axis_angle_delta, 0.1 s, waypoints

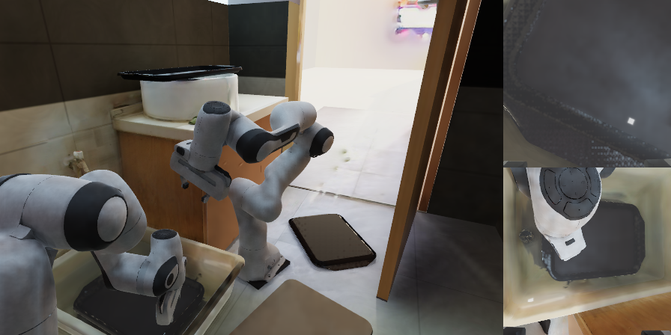R 85 -168 459, 34 -2 -94, 94 -8 34, 66. L 113 -49 94, 2 -1 -100, 41 -91 2, 68. Camera -418 477 864, 40 -83 -38, -90 -44 0

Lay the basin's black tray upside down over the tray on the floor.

right position: -0.1 -0.1 0.0; rotation: 0.04 0.68 0.73 0.3; gripper: 6.6
left position: 0.1 1.1 0.4; rotation: 0.04 0.12 0.99 12.6; gripper: 6.8
